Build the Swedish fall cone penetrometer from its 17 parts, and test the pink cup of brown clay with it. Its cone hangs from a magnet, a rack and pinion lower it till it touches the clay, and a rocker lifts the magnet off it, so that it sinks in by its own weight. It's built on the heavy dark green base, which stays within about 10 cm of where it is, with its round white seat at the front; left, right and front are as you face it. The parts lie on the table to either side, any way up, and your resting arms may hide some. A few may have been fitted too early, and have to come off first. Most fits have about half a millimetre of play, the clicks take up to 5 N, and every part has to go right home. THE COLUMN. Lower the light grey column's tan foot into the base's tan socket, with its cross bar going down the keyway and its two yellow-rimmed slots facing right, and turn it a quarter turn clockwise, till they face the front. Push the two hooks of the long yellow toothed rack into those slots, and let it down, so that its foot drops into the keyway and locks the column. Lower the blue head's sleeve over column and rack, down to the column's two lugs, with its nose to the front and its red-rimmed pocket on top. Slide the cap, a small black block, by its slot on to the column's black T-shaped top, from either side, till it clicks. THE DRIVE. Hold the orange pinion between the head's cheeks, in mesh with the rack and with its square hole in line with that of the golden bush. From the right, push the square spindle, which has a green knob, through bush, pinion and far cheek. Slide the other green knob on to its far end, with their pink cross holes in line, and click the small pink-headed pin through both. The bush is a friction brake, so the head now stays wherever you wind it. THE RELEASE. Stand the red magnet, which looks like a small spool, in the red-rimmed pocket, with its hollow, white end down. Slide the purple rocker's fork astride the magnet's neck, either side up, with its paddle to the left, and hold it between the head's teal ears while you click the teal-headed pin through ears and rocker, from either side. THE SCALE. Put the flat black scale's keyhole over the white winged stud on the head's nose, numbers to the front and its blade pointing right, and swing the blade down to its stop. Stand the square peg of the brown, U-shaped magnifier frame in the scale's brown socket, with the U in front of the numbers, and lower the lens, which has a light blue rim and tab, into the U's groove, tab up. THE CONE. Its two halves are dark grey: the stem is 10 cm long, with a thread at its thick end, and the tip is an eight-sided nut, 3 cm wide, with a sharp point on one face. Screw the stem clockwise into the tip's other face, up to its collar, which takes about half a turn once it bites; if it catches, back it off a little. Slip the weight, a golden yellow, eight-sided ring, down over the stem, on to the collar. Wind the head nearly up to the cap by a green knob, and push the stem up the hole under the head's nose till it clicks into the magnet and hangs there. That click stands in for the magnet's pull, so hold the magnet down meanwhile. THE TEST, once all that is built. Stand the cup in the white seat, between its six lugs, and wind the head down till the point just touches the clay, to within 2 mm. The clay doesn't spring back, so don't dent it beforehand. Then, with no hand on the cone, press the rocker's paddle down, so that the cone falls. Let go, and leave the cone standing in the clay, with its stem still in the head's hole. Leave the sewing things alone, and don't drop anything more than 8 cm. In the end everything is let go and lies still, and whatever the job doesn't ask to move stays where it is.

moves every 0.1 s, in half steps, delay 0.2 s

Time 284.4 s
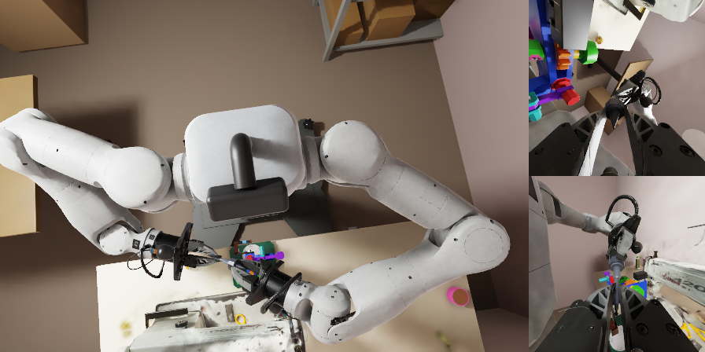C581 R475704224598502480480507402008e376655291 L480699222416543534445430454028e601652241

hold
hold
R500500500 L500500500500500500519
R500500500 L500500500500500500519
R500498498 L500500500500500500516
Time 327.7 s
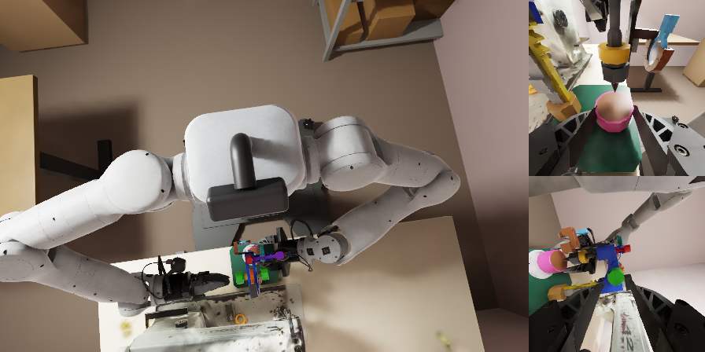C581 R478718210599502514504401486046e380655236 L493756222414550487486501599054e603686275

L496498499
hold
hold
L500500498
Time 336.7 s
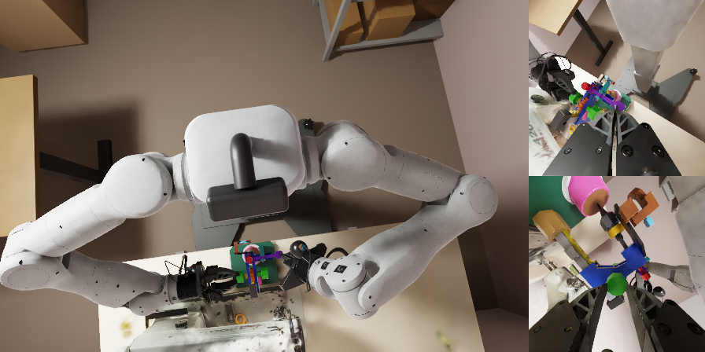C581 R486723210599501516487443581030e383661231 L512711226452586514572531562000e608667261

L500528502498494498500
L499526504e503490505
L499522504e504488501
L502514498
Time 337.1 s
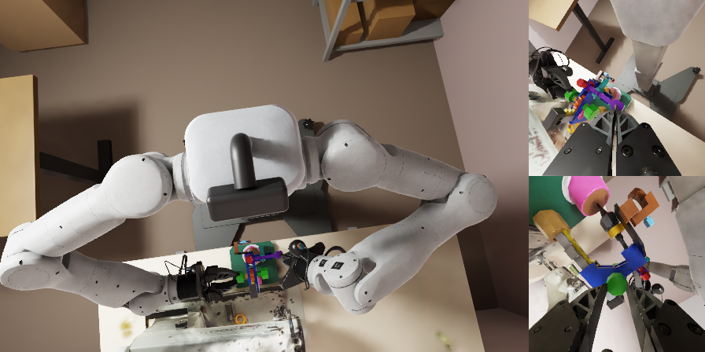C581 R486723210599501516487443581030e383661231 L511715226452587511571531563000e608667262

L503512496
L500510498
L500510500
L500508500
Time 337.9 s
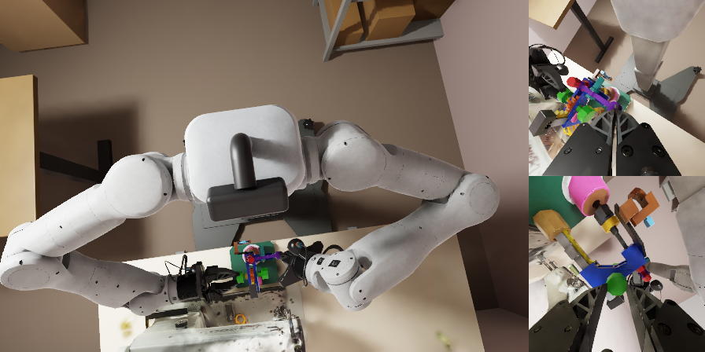C581 R486723210599501516487443581030e383661231 L511719226452587511571531563000e609666262

L503502496
L503502496
L503502496
L502502498
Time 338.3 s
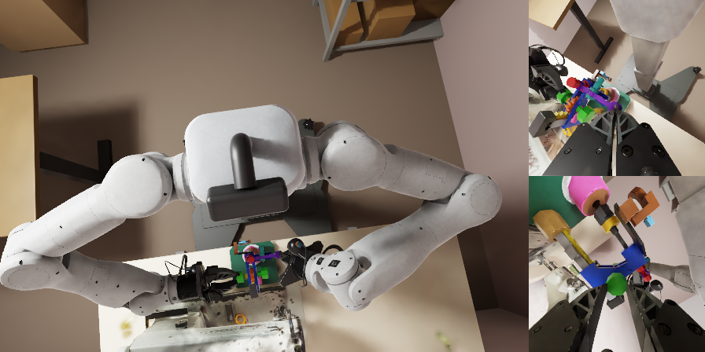C581 R486723210599501516487443581030e383661231 L511719226452587512572531563000e609665262

L502502498
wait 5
R500500500500500500514 L500500500
R500500500500500500514 L500498500
R500500500500500500512 L502488500
R499498504 L504480499
R495498503 L511464496
R490498500 L517452495
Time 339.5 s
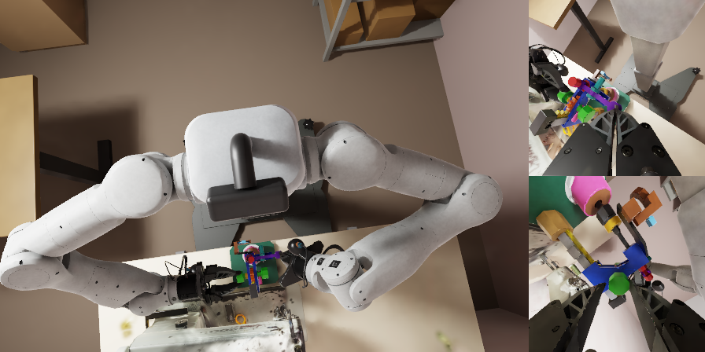C581 R486724210599501515488443582042e383661231 L511719226452587512571531563000e609665262

R476500497 L524438491498500500540
R464500495 L529430490498500500540
R449500491 L529432488498498502540
R437502489 L527436487498498502530
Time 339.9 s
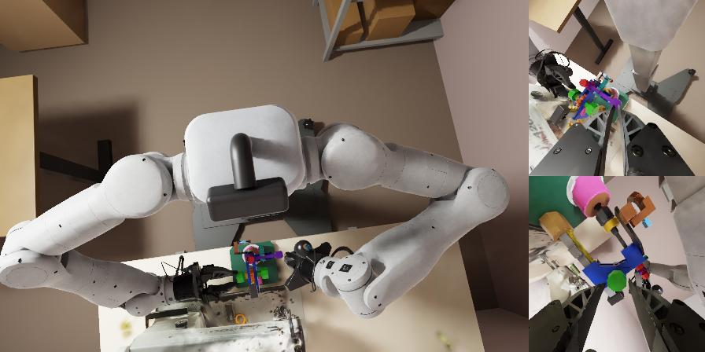C581 R483723210599501516487444582042e383660232 L515708226452587513572530563020e610661263

R429502487 L520454490498498500516
R429502487 L514466491498500500506e503474505
R447502489 L507482495e503478505
R465502493 L505492495
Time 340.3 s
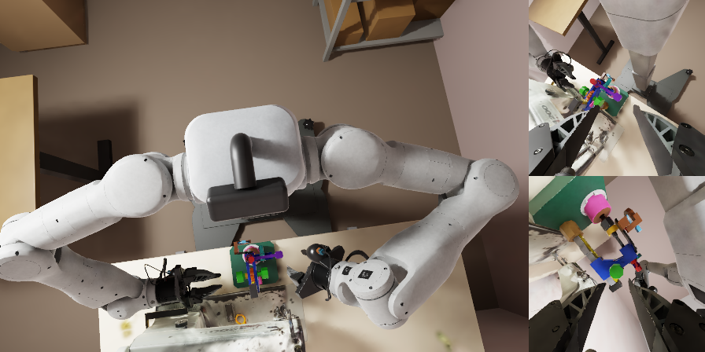C581 R470723208599500516487443581042e380659236 L520697225452587512571531563059e611656266

R484502499
R494502499
hold
hold
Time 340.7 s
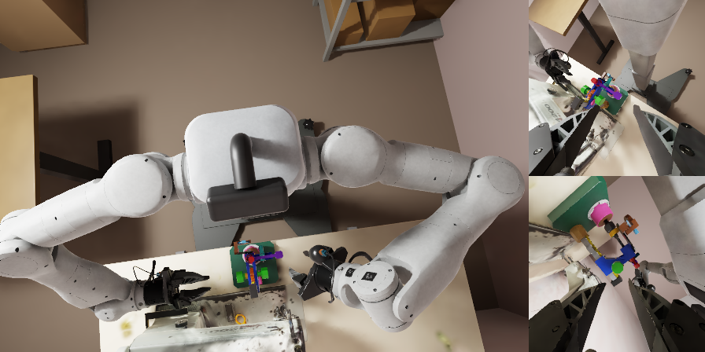C581 R464723206599501516488444582042e380658237 L521696224452587512571531563059e612654266

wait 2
L488504499500500500460
L475508501500500500460
L451514502500502500460
L432518504500502500473
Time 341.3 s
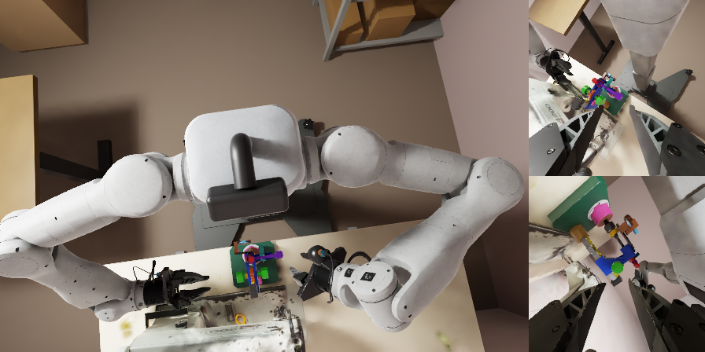C581 R464723206599501516488443582042e380658237 L520696224452587512571531564046e612654265

L417522505500504500487
L413522506
L423526506e462510429
L434530503e465506442
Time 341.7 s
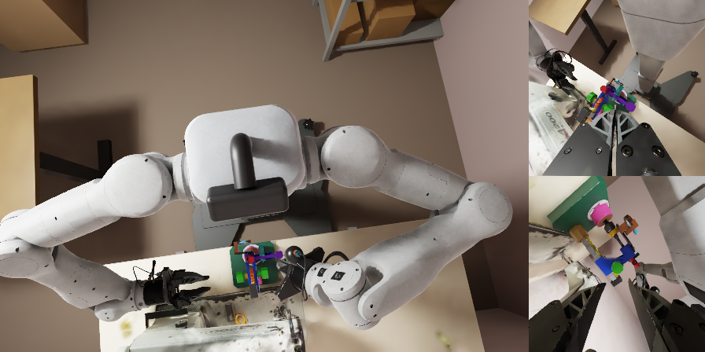C581 R464723206599501516487443581042e380658237 L506700223452587511570530564000e607658252

L454536496
L465538499
L476534499
L482526500
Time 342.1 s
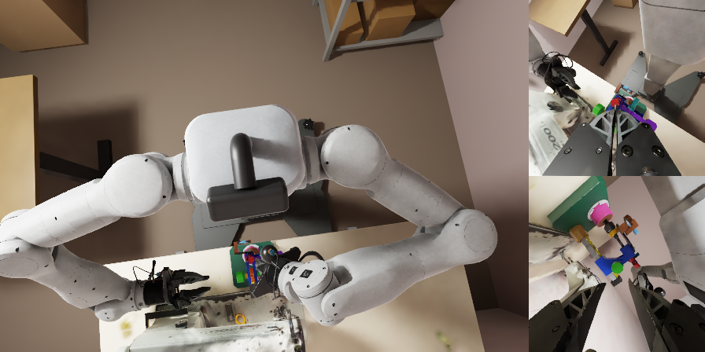C581 R464723206599501516487443581042e380658237 L495706223452587511571531563000e600661242

L486518499
L490512500
L492510500
L492508498
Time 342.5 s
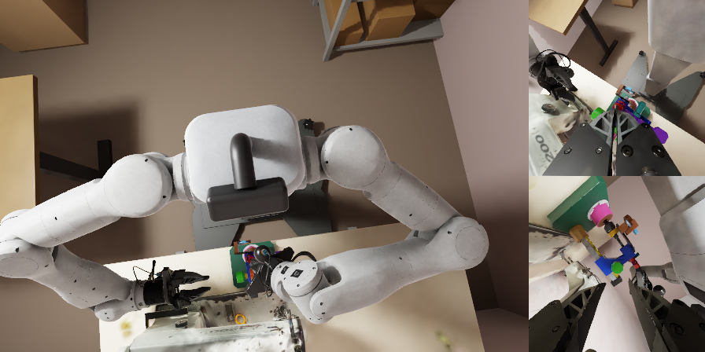C581 R464723206599501516487443581042e380658237 L491711223452587512571531563000e598663239

L494508499e497492493
L494508499e497492493
L498504500
L498502500
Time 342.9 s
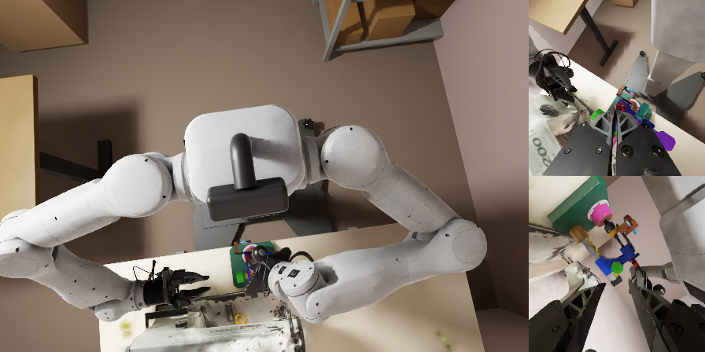C581 R464723206599501516487443581042e380658237 L490713223452587512571531563000e597663238

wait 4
L500496500
L502490500
L508472500500500500540
L513458499500500500540
L522440494498498500540
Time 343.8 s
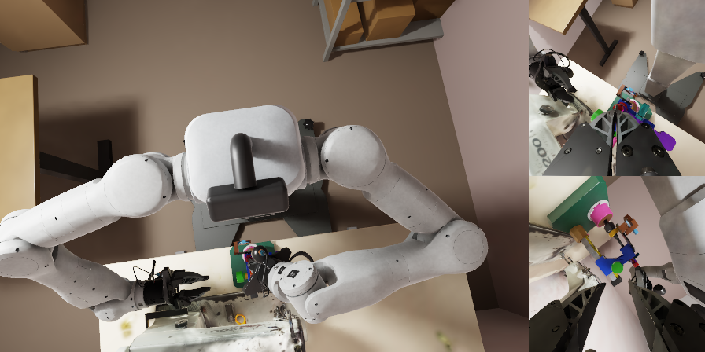C581 R464723206599501516487443581042e380658237 L490712223452587513571530563005e597662238

L530430492498498500530
L533428489498500502517
L531430488498500502507
L523448488
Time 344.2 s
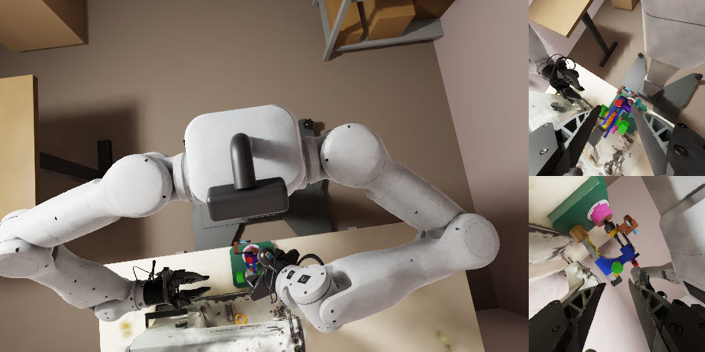C581 R464723206599501516487443581042e380658237 L495700223452587513571530563056e600657240

L516464491e510466510
L509482496e507474508
L505494495
hold
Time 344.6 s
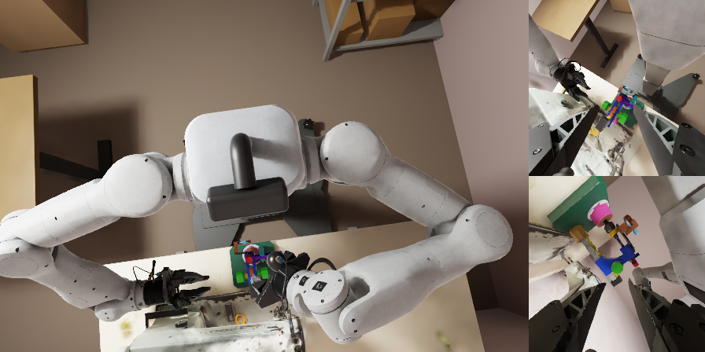C581 R464723206599501516487443581042e380658237 L498692222451586513571531563060e602652242

hold
hold
hold
hold
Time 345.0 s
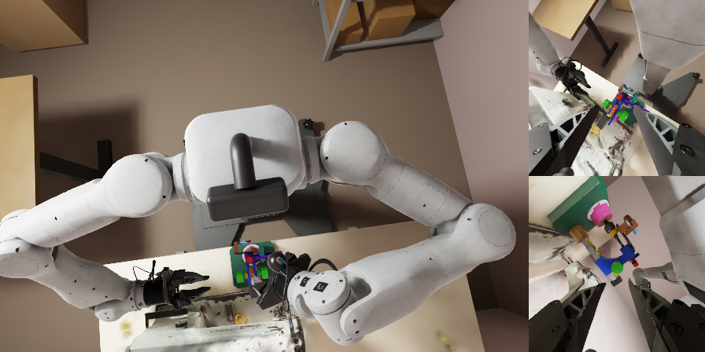C581 R464723206599501516487443581042e380658237 L499691221452587512571531563060e602651242

hold
hold
hold
hold
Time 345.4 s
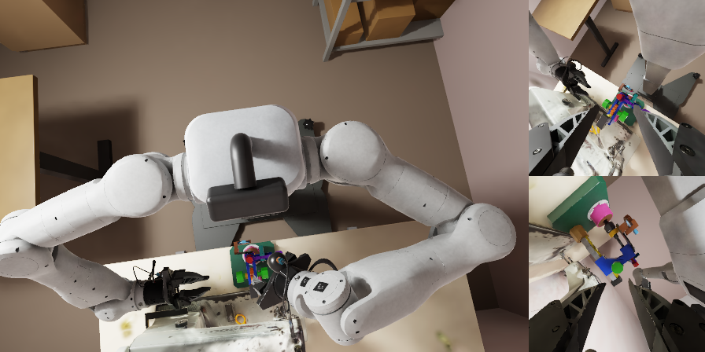C581 R464723206599501516487443581042e380658237 L499691221452587512571531563060e602651242

hold
hold
hold
hold
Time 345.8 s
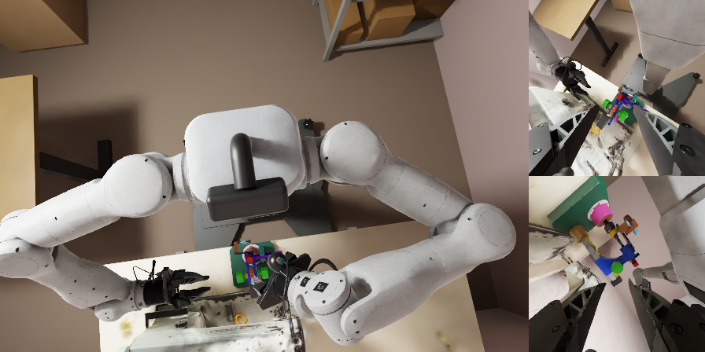C581 R464723206599501516487443581042e380658237 L499691221452587512571531563060e602651242

done
